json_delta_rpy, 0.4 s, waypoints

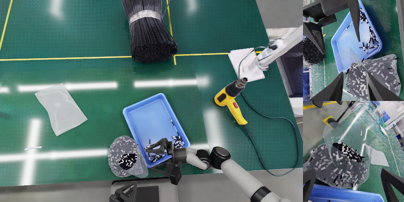R 338 -45 155, -3 97 -26, 74 20 64, 88. L 252 24 187, 63 -53 -57, -63 9 -77, 32. Camera 340 -22 852, 32 -6 -95, -8 -100 3

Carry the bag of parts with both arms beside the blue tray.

{"right": {"position": {"x": 2.4, "y": 53.1, "z": -14.3}, "rotation": {"roll": 0.0, "pitch": 0.2, "yaw": 0.0}, "grip": 1.00}, "left": {"position": {"x": 28.5, "y": -24.1, "z": -27.2}, "rotation": {"roll": 0.0, "pitch": 0.2, "yaw": -0.2}, "grip": 0.40}}
